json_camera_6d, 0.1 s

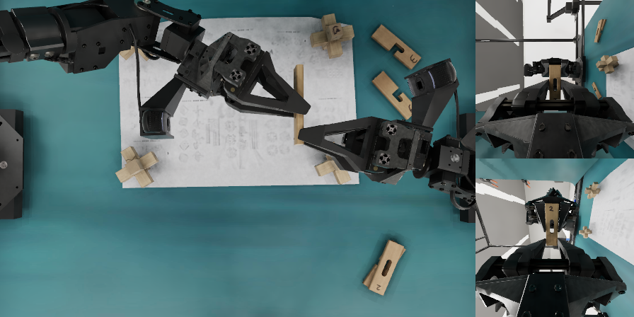R 82 -28 465, -97 -24 0, -1 2 100, 27. L 65 -61 466, 86 50 -1, 0 2 100, 27. Camera 698, 0 -2 -100
{"right": {"position": [0.082, -0.028, 0.465], "rotation": [0.242, -0.970, 0.022, -0.008, 0.020, 1.000], "gripper": 0.027}, "left": {"position": [0.065, -0.061, 0.466], "rotation": [-0.503, 0.864, -0.022, -0.002, 0.024, 1.000], "gripper": 0.027}}

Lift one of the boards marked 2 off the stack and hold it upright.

{"right": {"position": [0.082, -0.029, 0.465], "rotation": [0.241, -0.970, 0.022, -0.009, 0.021, 1.000], "gripper": 0.044}, "left": {"position": [0.065, -0.061, 0.466], "rotation": [-0.502, 0.865, -0.021, -0.001, 0.024, 1.000], "gripper": 0.000}}
